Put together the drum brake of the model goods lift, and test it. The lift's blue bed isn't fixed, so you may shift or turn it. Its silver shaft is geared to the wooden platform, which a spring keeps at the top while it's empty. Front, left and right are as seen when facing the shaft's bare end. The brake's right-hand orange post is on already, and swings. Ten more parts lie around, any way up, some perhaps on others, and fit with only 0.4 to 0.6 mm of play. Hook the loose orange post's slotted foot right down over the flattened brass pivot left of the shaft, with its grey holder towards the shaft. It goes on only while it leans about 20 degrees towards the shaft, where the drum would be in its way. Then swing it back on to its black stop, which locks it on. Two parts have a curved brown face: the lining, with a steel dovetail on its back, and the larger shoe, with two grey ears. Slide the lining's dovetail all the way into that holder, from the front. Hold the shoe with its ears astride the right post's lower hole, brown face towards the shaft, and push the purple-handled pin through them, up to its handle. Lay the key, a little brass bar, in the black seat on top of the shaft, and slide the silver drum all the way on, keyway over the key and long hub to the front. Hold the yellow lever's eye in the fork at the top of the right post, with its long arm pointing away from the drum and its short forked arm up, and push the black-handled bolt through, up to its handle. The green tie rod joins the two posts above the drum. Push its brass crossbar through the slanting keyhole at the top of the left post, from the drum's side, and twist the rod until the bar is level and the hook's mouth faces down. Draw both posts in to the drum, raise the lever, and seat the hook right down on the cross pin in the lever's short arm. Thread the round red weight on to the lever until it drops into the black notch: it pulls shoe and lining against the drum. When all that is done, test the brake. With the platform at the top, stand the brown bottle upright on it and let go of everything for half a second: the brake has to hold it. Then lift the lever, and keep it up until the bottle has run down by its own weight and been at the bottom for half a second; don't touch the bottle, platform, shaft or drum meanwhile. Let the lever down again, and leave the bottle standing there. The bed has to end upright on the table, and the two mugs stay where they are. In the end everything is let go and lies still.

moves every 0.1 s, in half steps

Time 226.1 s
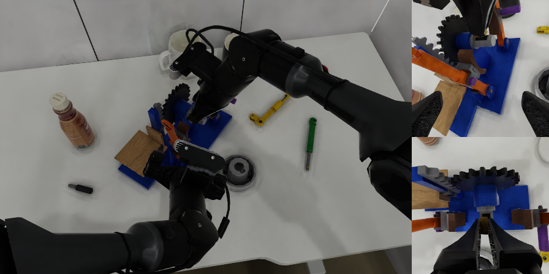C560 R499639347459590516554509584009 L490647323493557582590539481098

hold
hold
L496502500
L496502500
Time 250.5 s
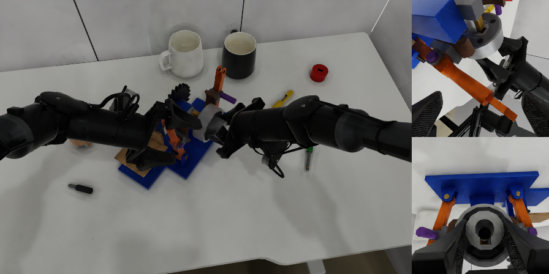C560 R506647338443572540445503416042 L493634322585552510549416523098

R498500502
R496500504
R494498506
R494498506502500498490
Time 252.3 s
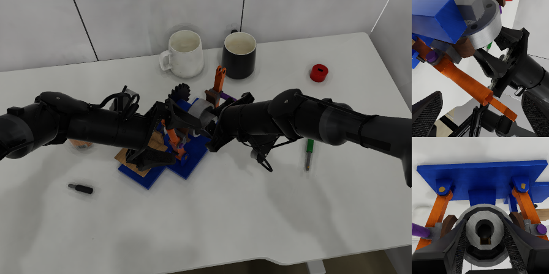C560 R501647342444572541445504417042 L493634322585552510549416523098

R486498507
R492498504
R496498502
R496500500
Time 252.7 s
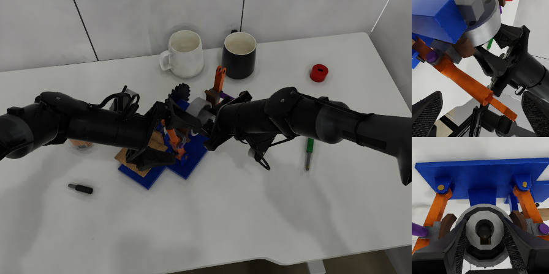C560 R500647342444572541445504417042 L493634322585552510549416523098

R496500500
R496498500
R496498502
R496500500
R496500500
R496500500
hold
R496498502
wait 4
R496498500502500500514
R498500500502500500512
R498500500502500500510
R508510496
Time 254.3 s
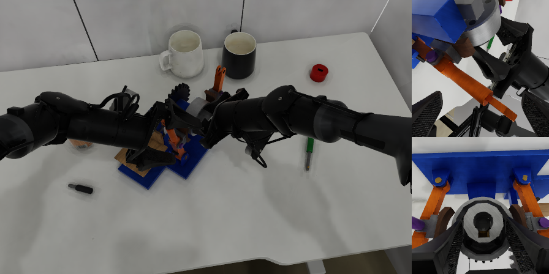C560 R498645343443571541446505416052 L493634322585552510549416523098

R508512496
R508510496
R508510496
R508510496
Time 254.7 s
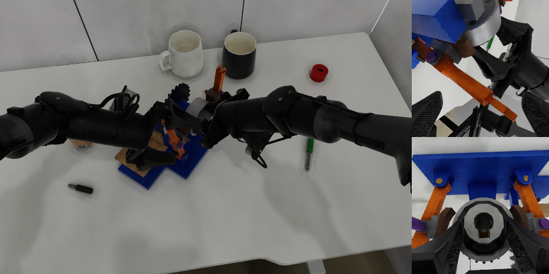C560 R499646343443571542445505417052 L493634322585552510549416523098

R506508496
R504506496
hold
hold
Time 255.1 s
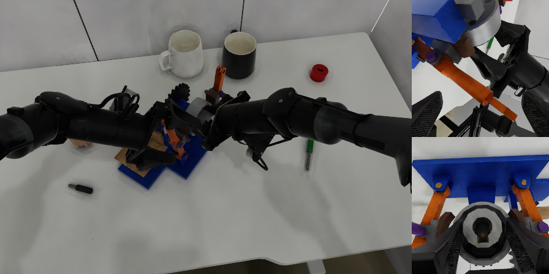C560 R499647342443571541445504417052 L493634322585552510549416523098

hold
hold
R519478489
R539458476
R550452457500494496500
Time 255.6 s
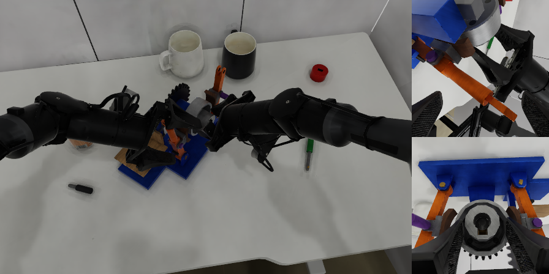C560 R502643340444571542445505417052 L493634322585552510549416523098

R553456443502486492500
R547468439503484490500
R546482432505476484500
R546488428507470480500
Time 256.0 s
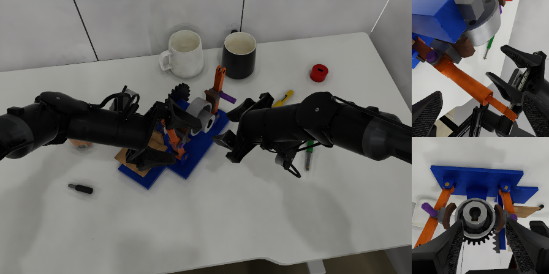C560 R510637331444573539453511412052 L493634322585552510549416523098

R535494444505474482500
R533500452505470480500
R534506456505468476500
R536510460508462470500
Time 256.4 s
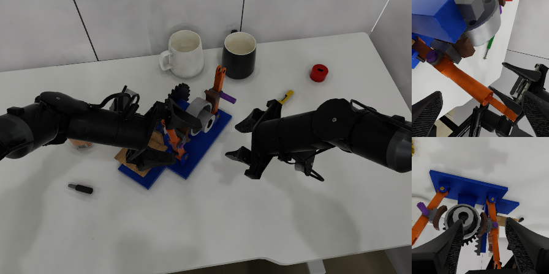C560 R516637323446578533469519407052 L493634322585552510549416523098

R536514466508460468500
R533516478508460466500
R533516490508460466500
R530512504510462464500
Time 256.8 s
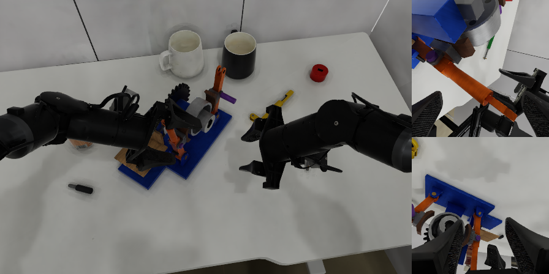C560 R521640318454585525494525403052 L493634322585552510549416523098

R529514516510462464500
R531520524508464462500
R530522530508464460500
R532522540506466460495
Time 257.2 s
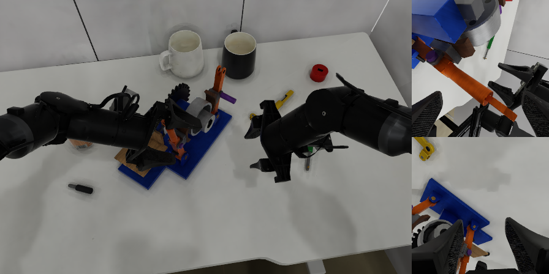C560 R525643322466592522518529406051 L493634322585552510549416523098

R532520546506466458495
R533522552506468458500
R535522558508470456500
R537522562509470454500
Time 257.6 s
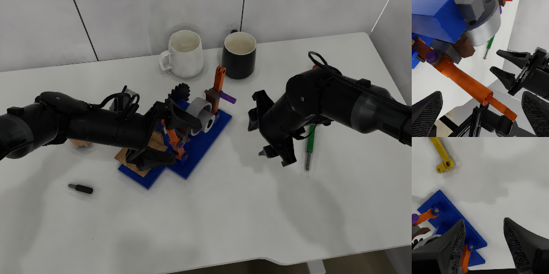C560 R530646331482596521539527412048 L493634322585552510549416523098

R536522568507472454500
R536520574507472454500
R536520576507474452500
R538520580509476452500
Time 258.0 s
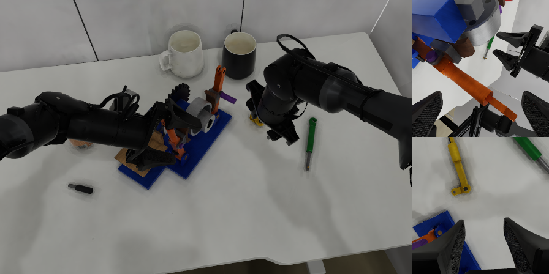C560 R535651343502597524556519420048 L493634322585552510549416523098

R538520582509476450500
R536518578509480454500
R530514570508484458500
R527510560508486464500
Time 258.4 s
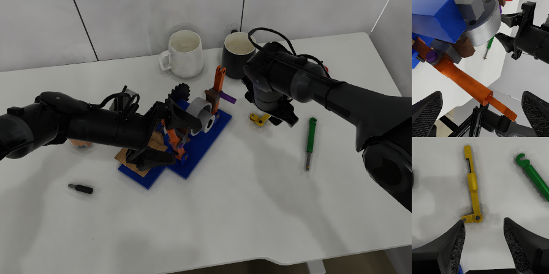C560 R539654354518594528567509426048 L493634322585552510549416523098

R518504539505490474500
R516502531503492478500
R514500529503494480500
R512500529505494480500
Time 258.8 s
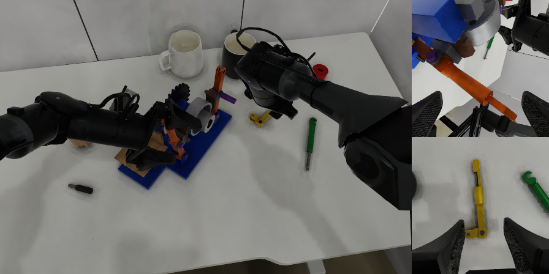C560 R542656360528591532571503430048 L493634322585552510549416523098

R513498527505496482500
R511498523505496484500
R511496523503496486500
R511498521503496486500
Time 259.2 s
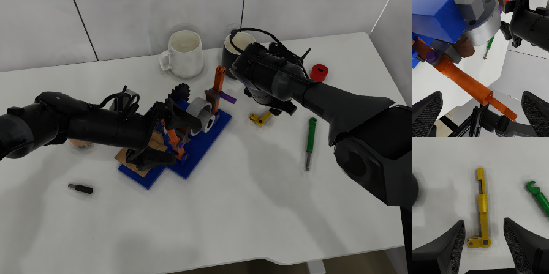C560 R542657363532588534573499432048 L493634322585552510549416523098

R511498521503496484500
R511496515503498488500
R509494511503498490500
R506492506502500494500
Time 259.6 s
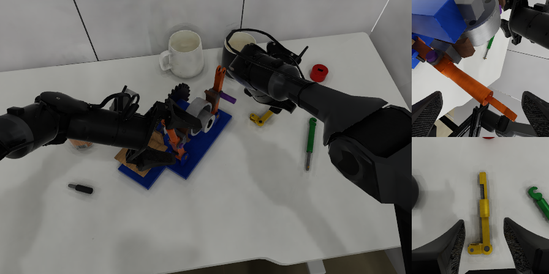C560 R543658365535587535574497433048 L493634322585552510549416523098

R506492506502500494500
R506492504
R506492504
R504494504
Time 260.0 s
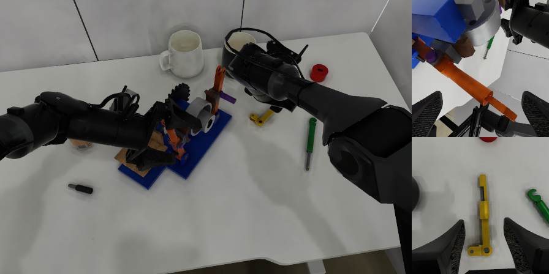C560 R544657365536586535574496433048 L493634322585552510549416523098

R502496502
hold
hold
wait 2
R512518509
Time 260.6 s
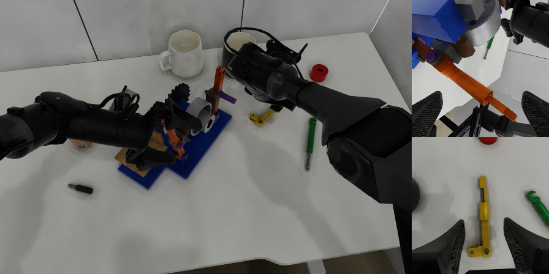C560 R544657365537586536574496433048 L493634322585552510549416523098

R519534513500500502500
R523540517
R523542517500500504495
R521536515500500504495
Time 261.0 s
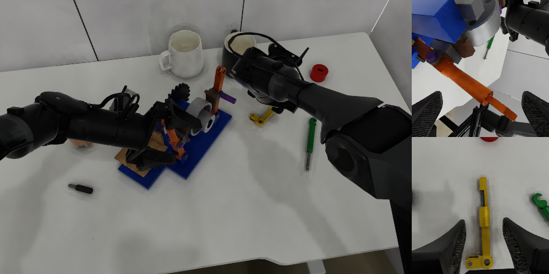C560 R546662367537586535574496433045 L493634322585552510549416523098

R517532513
R513528511
R514524509
R512518507
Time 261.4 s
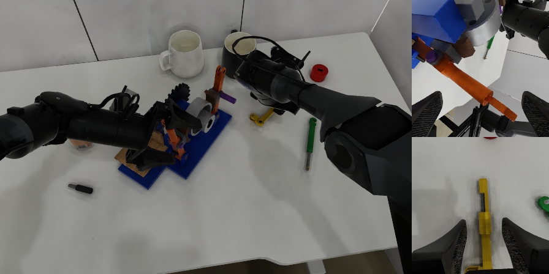C560 R547665369536586535574496433044 L493634322585552510549416523098

R512518507
R512520507
R512520509
R510516507
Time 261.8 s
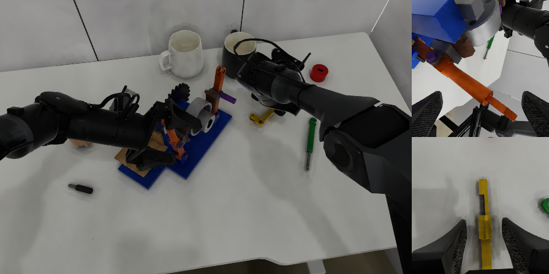C560 R549668369536586535574496433044 L493634322585552510549416523098

R508510504
R506506504
R506504504
R506504504
R506504504
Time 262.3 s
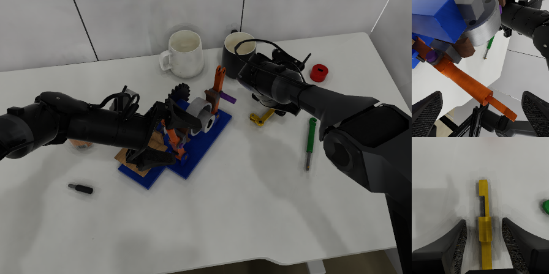C560 R549668370536586535574496433044 L493634322585552510549416523098

R504504502
R502504500
hold
hold
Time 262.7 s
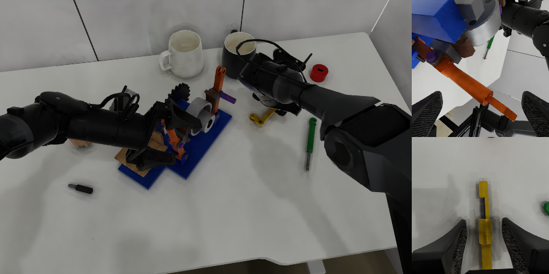C560 R549668370536587535574497433044 L493634322585552510549416523098

hold
R500500498500500500460
R500500498500500500460
R500500500500500500472
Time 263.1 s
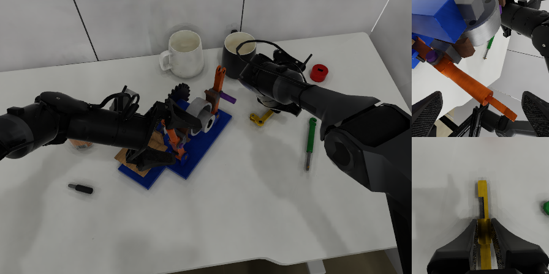C560 R549669370536587535574496433016 L493634322585552510549416523098

R500498500502500500485
R500498500502500500485
R500498500500500500485
R498480500
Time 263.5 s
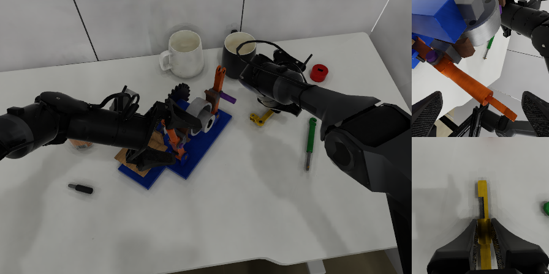C560 R550669370536586535574497433016 L493634322585552510549416523098

R498462500
R496448502
R494432502
R494444502
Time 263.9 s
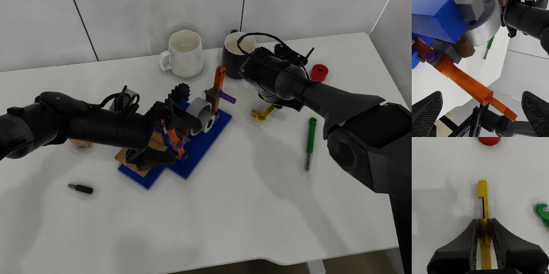C560 R550663370536586535575496433016 L493634322585552510549416523098

R494462502
R494478500
R494486500
R494486500
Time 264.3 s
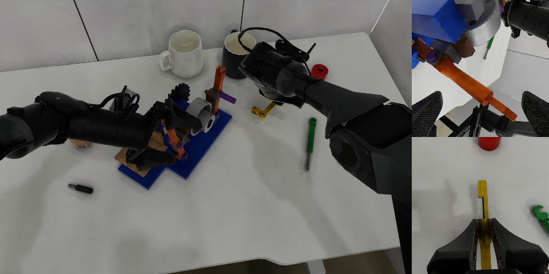C560 R550662370536586535574496433016 L493634322585552510549416523098

R494486500
R494486500
R496490500
R496494500
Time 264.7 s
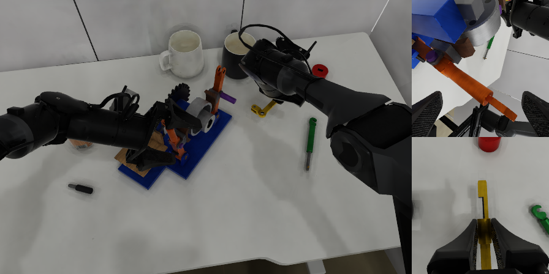C560 R549660370536587535574497433016 L493634322585552510549416523098

hold
hold
hold
R493474490504486502490 L490488493504498500500
R483446479508474504490 L481476487508498498500
